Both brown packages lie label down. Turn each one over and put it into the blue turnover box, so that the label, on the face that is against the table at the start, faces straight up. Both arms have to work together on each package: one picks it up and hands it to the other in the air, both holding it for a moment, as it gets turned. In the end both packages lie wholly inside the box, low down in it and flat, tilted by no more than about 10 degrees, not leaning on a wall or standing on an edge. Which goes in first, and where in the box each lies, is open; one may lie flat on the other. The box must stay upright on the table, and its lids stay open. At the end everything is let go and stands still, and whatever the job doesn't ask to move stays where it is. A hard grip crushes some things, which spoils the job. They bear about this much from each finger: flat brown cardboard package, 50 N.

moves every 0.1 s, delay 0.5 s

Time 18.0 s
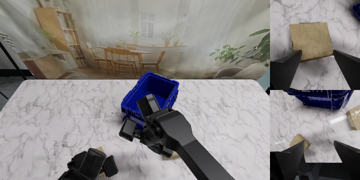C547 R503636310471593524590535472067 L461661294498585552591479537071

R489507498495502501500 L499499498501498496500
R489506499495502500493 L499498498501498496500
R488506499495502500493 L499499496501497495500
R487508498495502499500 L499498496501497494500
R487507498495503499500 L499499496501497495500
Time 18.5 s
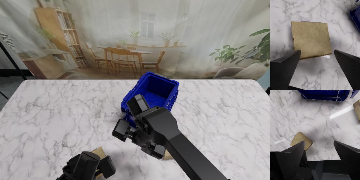C547 R497640309472595515588532466067 L461660293504584555586469540075

R487507498494503500500 L499498497501498495500
R487508498494503500500 L499498496501498494500
R490506499496502500500 L499499497501497495500
R490506499496502499500 L500499497501498495506
R488507498495502499500 L499499497501497495506
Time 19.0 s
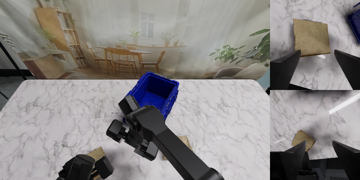C547 R491643308473596508587528459060 L461659292508582557581461544075

R488508499494503499500 L498499497501497495500
R486507497494503499500 L499498496501498495500
R487507498495503499500 L499498496502497495500
R486507498495502499500 L500498497502497494500
R490505499496502499500 L500499498501498495500
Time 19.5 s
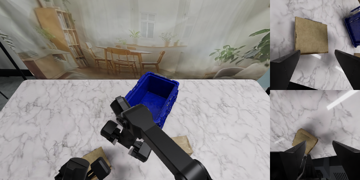C547 R485647308474597502585523453060 L460658290513580559576454546082

R491506499496503499493 L499498497501498496500
R491508499495504499493 L499499496501498495500
R490510499495504498500 L499498496501498494500
R491509498495503498500 L499499496501497494500
R492507499496503499500 L499499496501497495500
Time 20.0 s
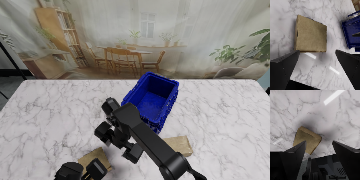C547 R479650307476597494583517448060 L460656289517576562568445548080

R494507500497503499500 L499499497501498496500
R494506499497503499500 L500499498501499496500
R497504499497502499500
R498504499 L500500498500499498506
R499506500498502499500 L499499497501498497506
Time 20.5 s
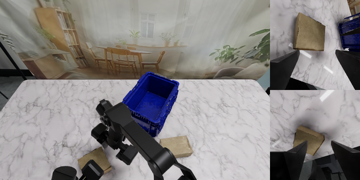C547 R475654306479597488581510442054 L460655287521573565561438550080

R499506500498503499500 L499499497501498497500
R499505501498503499500 L500500498500499497500
R499505499498502499500 L500500498500499497500
R499505500498502499500 L499500498
R499506499 L499500498501499498500
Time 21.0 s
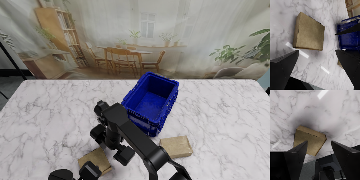C547 R474657306480597485579507438054 L460654287523571567557435550087

R499505500498502500500 L500499499501499497500
R499504499498502499500 L500499499500499497500
R498504500498502499500 L500500498500499498500
R499505500 L499500498500499498500
R499505500498502500500 L499500498501498498500
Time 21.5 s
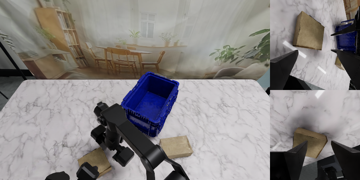C547 R473659306481597483576503435054 L459654286525569568553432550086

R499505499498502499500 L499500498501498497500
R499505500498502499500 L500500498
R499503500
hold
hold
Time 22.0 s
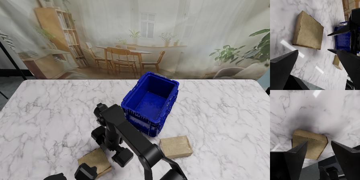C547 R473662306482596481574501433054 L459653285526567569549429550086

hold
hold
R505497499501501501500 L500501501499500501500
R511495499503502501500 L500501502498501502500
R514494499504502501500 L499501503497501503500
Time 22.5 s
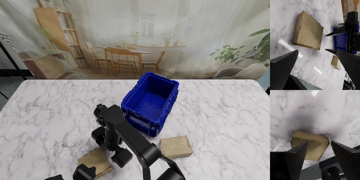C547 R472663306482596479573499432054 L459653285527566570547428551086

R515493499504502500500 L499501504497501503500
R514494498503502500500 L499501504497500503500
R514494499503502501500 L499501503498500503500
R514494499503502501500 L499501504498500504500
R510496499503502500500 L500501503498501503500
R510495499503502500506 L500501502498501502495
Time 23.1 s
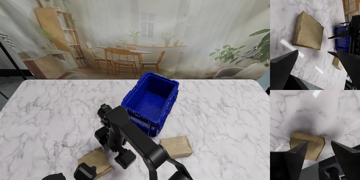C547 R477661305481597483571502430054 L459654286526569567550431552086

R512495499503502501506 L499501503498500503495
R514494499503502501500 L499501504497501503500
R514494499504502500500 L499500504497501503500
R514494499504502500500 L498501504498500504500
R514494498503503500500 L500501503498501504500
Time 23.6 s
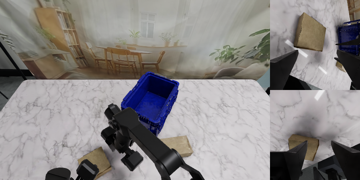C547 R483658304480597489569506428055 L459654287522573565554435554082

R514493499503503501500 L499501503497501503500
R510495499502502501500 L499500503
R510496499503502500504 L500501503498501502500
R512494499504502500500 L500502503498501503500
R514494499504503500500 L499500504498501504500
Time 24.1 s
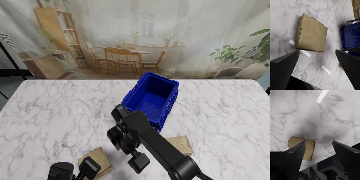C547 R490655304478597495566511425060 L458655288519577561558441556080

R514494499503503500500 L499501504497501504500
R514494499503503500500 L499501503497501503500
R514494498503503501500 L499502503497501503500
R514494498504503501500 L499502503497501503500
R510496499503502500500 L499501503
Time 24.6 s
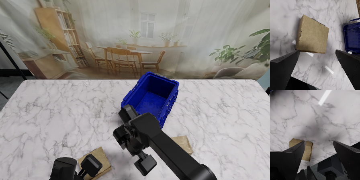C547 R495652303477597502563516424064 L458655290517580557561446558080

R510495499502502500505 L500501503498501503500
R512494499503503500505 L500501503498501503500
R514493499504503500500 L499501503498501503500
R514495498503503500500 L499501503498501503500
R514494499503503500500 L499501504497501504500
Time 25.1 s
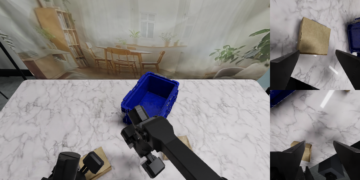C547 R502649302476597508559521422064 L458656291514583553565452559080

R514494498503504500500 L499501504497501504500
R514493498504504500500 L499501504497501503500
R510496499503503500500 L500501502
R510496499503502500500 L499501503498501503494
R513495499503503500500 L499501503498501503494
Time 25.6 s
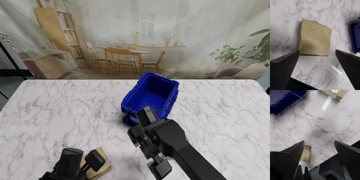C547 R508646302477596514555525420069 L457656292511586550568457560080

R514494499503504500500 L499502503497501503500
R514493499503504500500 L499501503498501503500
R514493498504504500500 L499501503497501504500
R514494499504504499500 L499501503497502504500
R514494499503504499500 L499501504498502503500
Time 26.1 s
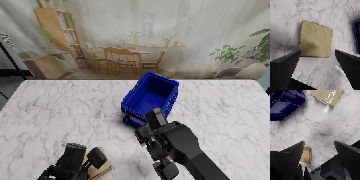C547 R514644301477595520550529419069 L457657293507589546571463560071

R509495499502503500500 L500501503
R509495499502503500508 L500501502498500502500
R512495499503504500508 L499501503497501503500
R514494498504504500505 L499501504497501504500
R515494498503504499500 L499501504497501503500
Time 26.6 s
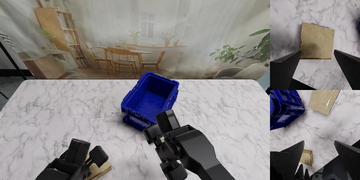C547 R521640301480594528545534418069 L456658295504591541574470560073

R514493499503504499500 L499501504497501503500
R514493499504505500500 L499501504497502504500
R513494498504504500500 L499501504497502503500
R513494498503504499500 L499501504498502503496
R514494499503504499500 L499501504498501503500
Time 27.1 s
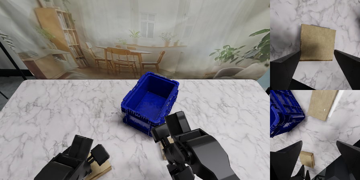C547 R526638300481592533540538417078 L456658296500593538577476559073

R514494498503505499500 L499502503497502504500
R514494498503505499500 L499502503497502504500
R513494499503505500500 L499501503497502503500
R512495499503504500500 L499501504497501503500
R511496498503504499500 L499501504497501503500
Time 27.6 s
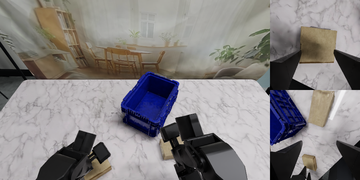C547 R533634299485591540534542416078 L456659298497594533579482558065

R507497499502502499500 L499501502
R507497499501502500507 L500501502
R508496499502503500507 L499501502499501502500
R508496499502503500505 L499501502498501502500
R506497499502502500500 L500501503498501502500
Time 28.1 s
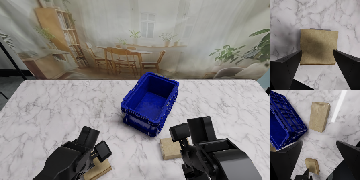C547 R539632299489588545528547416078 L455659299492596528582490557069

R506497499501502499500 L500500503
R506497499501502499500 L500500502499501501500
R506497500501502500500 L500501502499501501500
R505497500502502500500 L500501501499501502500
R504498499 L500501501
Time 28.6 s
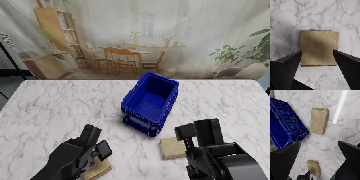C547 R542630298492587548525549416086 L455660300490596526583493556069

R504498499501502499500 L499500502499500501500
R505498500 L499500502499500501500
R505498500501502500500 L500501501498501501500
R505497499 L500501502
R504497499501502500500 L500500502499501502500
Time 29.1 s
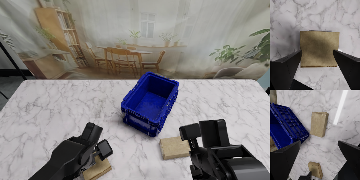C547 R545629298493586551523551417086 L455660300488596525584496555069

R504498499 L500500501
R505498499501502499500 L500500501499501501500
R504497500
R502498500
hold
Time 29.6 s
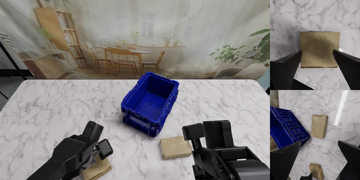C547 R547628298495585552521551417086 L455660301488597523584498554069

hold
hold
hold
R494502500500498501500 L501505501
R489504501498496501500 L504509501
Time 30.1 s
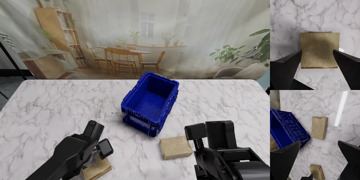C547 R548627298497585553520552417086 L455660301487597522584499554069

R486505501497495501500 L505511501
R485504502497495501500 L505512500
R490504501498496500500 L503508500
R490504502498496500494 L501506500
R488504502497496501494 L500505500
R485505502497495501500 L500507499
R486505501497495501500 L501506500
R490504501498496500500 L500504500
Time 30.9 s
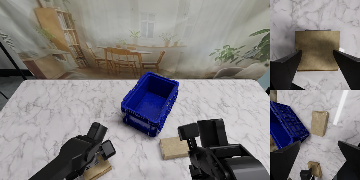C547 R542629298492587549525549417086 L457665302487597522585499553069

R489504501498496500500 L500503499499499501500
R487505501497496501500 L501503498499498501500
R486505502497495501500 L502503498500498500500
R486504502497495500500 L502503498500497499500
R489504501497496500500 L501504498
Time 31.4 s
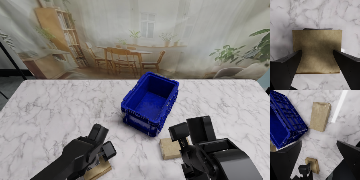C547 R536631299488589544531546417080 L457667302487597522585499553069

R489504501497496500495 L503503496499496500500
R487505501497496500495 L504503495499495500500
R485505502497496500500 L505503495499494500500
R485505502497496501500 L504502494498493499500
R488504502497496501500 L504502494498494499500
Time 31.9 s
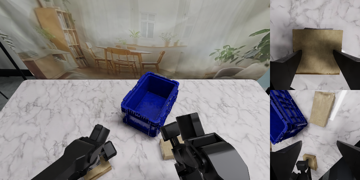C547 R530633300484591539537542417080 L457667302485596523583500556069

R488504501497496500500 L505503494499494499500
R487504501497496500500 L505503495499494500500
R485505502497495500500 L505502495499494500500
R486505502497496500500 L505502494499494499500
R486505501497496500500 L505503493499494499500
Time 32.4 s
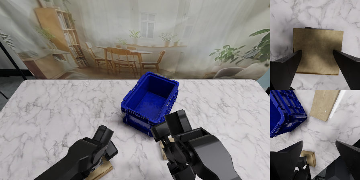C547 R524636300481592533542538418075 L458667301483596521577500564069

R491503501498497500500 L504503495499496500500
R491503501498498500494 L502500496
R488503502497497500494 L501498497
R486504502497496500500 L501496498499499499500
R486505501497496500500 L502494498
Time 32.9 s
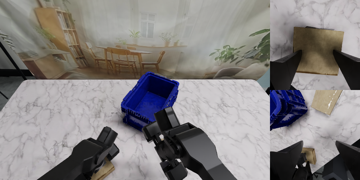C547 R517638301479594527548534419075 L460667299481596520570499572069

R486505502497496500500 L501493499500498500500
R491504500497497500500 L501495500
R491503501498498500500 L500495498502499498500
R488504501497497500500 L499495496504499496500
R486505501497497500500 L499495495504500495500
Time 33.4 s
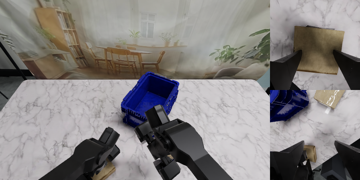C547 R511640302477595521553530420070 L462666297481597517568500573069

R486505501497496500500 L499494496504500494500
R486505501497497499500 L499494496504499494500
R491503501498498500500 L500496497503499496500
R491503501498498500494 L499498497503499497500
R489504502497498500494 L499497497505500495500
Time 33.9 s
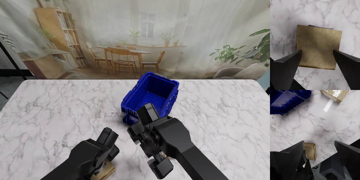C547 R505642302476596515557526422070 L462663296485597521567494574069

R485505502497497500500 L499497495505500494500
R486505501496497499500 L499497495505499494500
R486504501497497499500 L499496495505499495500
R491502501 L500498497504500497500
R491503501498498500500 L500498497504500497508
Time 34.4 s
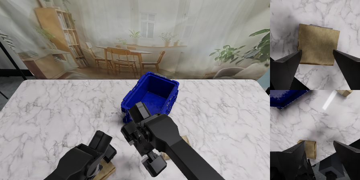C547 R500644303476597510560523424062 L461661295492596528565484574069

R489504501497497500500 L499498496504500495508
R486505502497497500500 L499497495505500494500
R485505501497497499500 L499497495505500494500
R485505501497497499500 L499497495506500495500
R491503501497498500500 L500498497504499497500
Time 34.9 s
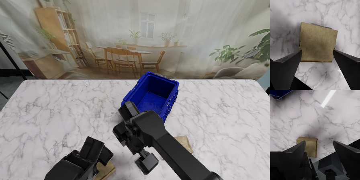C547 R494646304477597505564519425064 L461659293499594535563473573073

R491503501497498500494 L500498497503500497500
R489504502497498499494 L500497496505500495500
R486505501497498499500 L498497496506500495500
R486504501497498500500 L499497495506500495500
R485504501497498500500 L499497495506500495500
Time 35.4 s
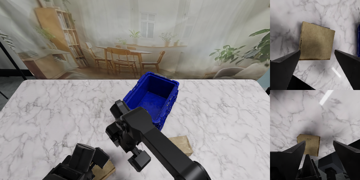C547 R487648304477597498567515428064 L461658291507590543560461570076

R491502501 L500498497503500497500
R492505501498498499500 L500498497504500497507
R490507502497498499500 L499496497505500496507
R489507501497498499500 L499498495505500496500
R490506501497498499500 L500497496505501496500
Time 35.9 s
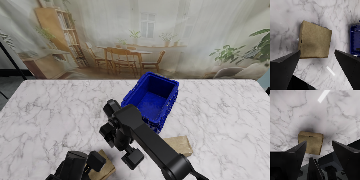C547 R481650305478597493570510429058 L460656289514584552556450566076

R491505501 L499498497505500497500
R492505501498499500500 L498498497504500497500
R494505501 L500498497503500498500
R496505501498500500493 L499499498503500498500
R498506500498500499493 L500499498503500498500
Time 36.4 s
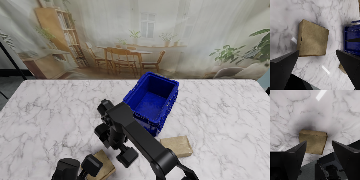C547 R477653306480597488572506431058 L460655288519579558553442562082

R498507500 L500499498503500498500
R499506500499500500500 L500498498
R499506500498500500500 L499499498502500499500
R499506500 L500498498503501499500
R499505500 L500499498502500498500
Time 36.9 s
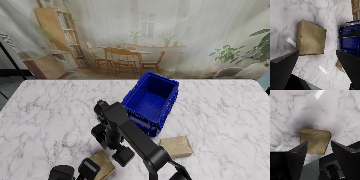C547 R474656306480597484573504431049 L459654287522574563550436558082

R498504500499499499500 L500500498502500498500
R499505501 L500500498
R499506500 L500500498502500499500
R499505500499500500500 L500499498
R499504500 L499499499502500499500
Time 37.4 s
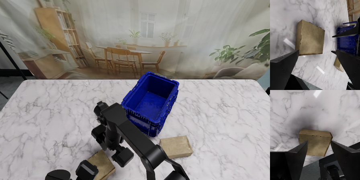C547 R473658306481597483573502431052 L459653286524571566549432555082

R499505500498500500500 L500499499502500498500
R499505499 L500500498502500498500
R499504500
R501503500
hold
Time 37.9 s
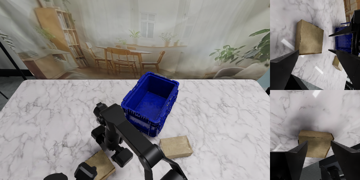C547 R473660306481596481573500431052 L459653285525568568548430553082

hold
hold
hold
hold
hold
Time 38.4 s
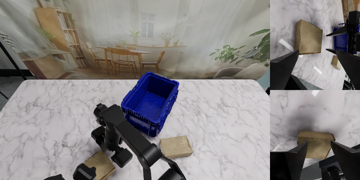C547 R472662305482596479573499432052 L459652285526567570547428551082

R498501500500502499500
R497503499500504499500
R497504499500504500500
R498504499500504500500
R498503500500504500500
R498502500500504500500
R498503499499504500500
R497504499500503500500
R497505499500503500500
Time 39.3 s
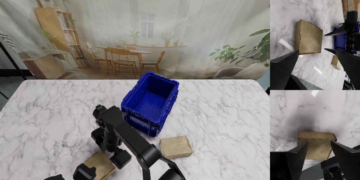C547 R471663305481596480570499429052 L459653285526567570547428551082

R498504499
R499504500
R500505500
R500504500
R500505500
